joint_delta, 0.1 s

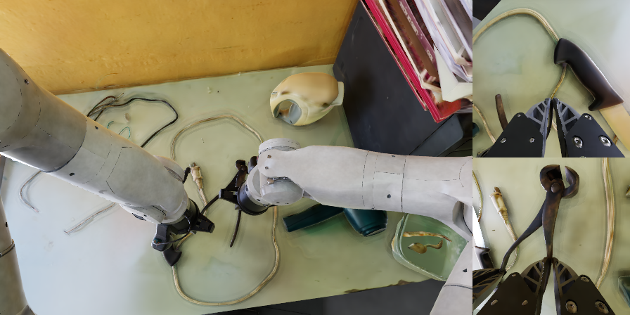R joints -1 -56 -28 -108 160 15 -47, 311 -13 35, -2 27 -96, 7 -96 -27, 8. L joints 147 80 -108 -122 16 -7 -12, 263 94 32, -4 -13 -99, 31 94 -13, 5. Camera 112 -20 799, 40 4 -91, 9 -100 0

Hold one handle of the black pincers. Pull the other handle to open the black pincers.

R500500500500500500501492 L496497514514536473522495
